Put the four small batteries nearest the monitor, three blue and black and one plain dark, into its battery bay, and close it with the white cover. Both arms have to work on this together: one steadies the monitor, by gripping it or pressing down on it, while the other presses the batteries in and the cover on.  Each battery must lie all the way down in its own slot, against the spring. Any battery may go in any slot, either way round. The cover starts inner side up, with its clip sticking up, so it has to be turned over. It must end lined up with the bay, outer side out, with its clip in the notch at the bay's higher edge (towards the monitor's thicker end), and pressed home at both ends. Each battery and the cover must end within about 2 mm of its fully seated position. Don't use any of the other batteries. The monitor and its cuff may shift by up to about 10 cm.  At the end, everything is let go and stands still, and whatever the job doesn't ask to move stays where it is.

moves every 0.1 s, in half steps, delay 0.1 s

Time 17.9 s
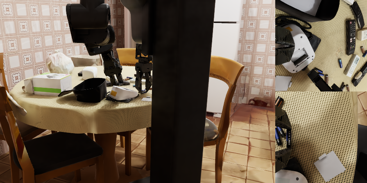C517 R509611609500600499425499434044e583512631 L476594582516576562597477503000e464507467

R493462496489534503490
R490454489481554500490
R485456483478558501490
R481460478477558502490
R477466473477560502490
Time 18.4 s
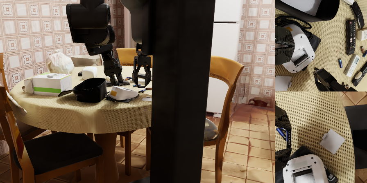C517 R504601605495599485404491473044e588513628 L476594582516576562597477503000e464507467

R473470471478560501490
R470474465478558501490
R465476462477558502490
R463482458476558504490
R461486457476558504490e504538437
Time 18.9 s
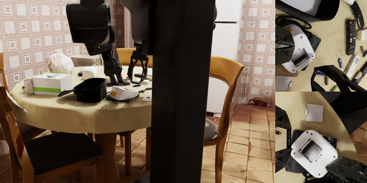C517 R496596599481595473405489530044e592518618 L476594582516576562597477503000e464507467

R462496455475558503490e500542429
R460504454475558503490
R473510464475558503490
R482510472475558503490
R496508483486534500490
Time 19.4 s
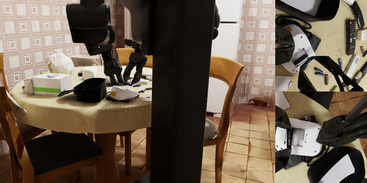C517 R487597593463588470436498576044e592526604 L476594582516576562597477503000e464507467

R500500486494508501490
R499496497
hold
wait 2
R497508498 L500502500
R495518497 L500504500
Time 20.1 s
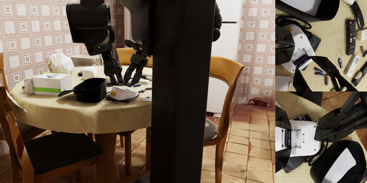C517 R487598591461587470438500579044e593527598 L476594583516576562597477503000e464507467

R496520495 L500506500
R497514493 L500508500
R497508493 L500508500
R498504496 L499506497
R498502496 L498506496
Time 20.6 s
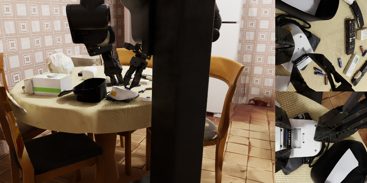C517 R487601591461587470438500579044e592528598 L477594583516576563597477503000e464507467

L498506496
R498500499500502500514 L499506497
R498500499500502500507 L499506497
R498500499500500500505 L498506496
L498504496
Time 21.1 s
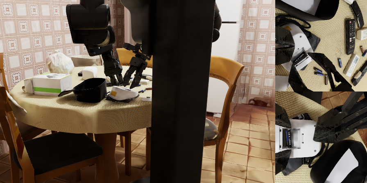C517 R486601590461587470439500579050e592528598 L477595583516576563597477503000e464507467

L498504496
L498504496
R506488501500500500494 L498504496
R512476500500500500494 L499504497
R513482499502500501460 L499504497
R511492497500500500460 L498504496
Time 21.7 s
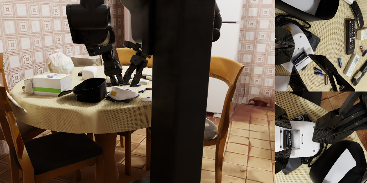C517 R487598590460587470439499579037e593527598 L477595583516576563597477503000e464507467

R510500499501500498462 L498504496
R506504501501500498480 L499504497
R502510497500500500494 L499504497
R499516497 L498504496
R500518496 L498504496
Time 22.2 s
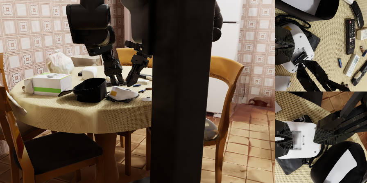C517 R488599590461587471439499579000e594527598 L477595583516576563597477503000e464507467

R499516494 L498504496
R500512496 L498504496
R500510496 L498504496
R501510498 L499504497
R502506497 L499504497
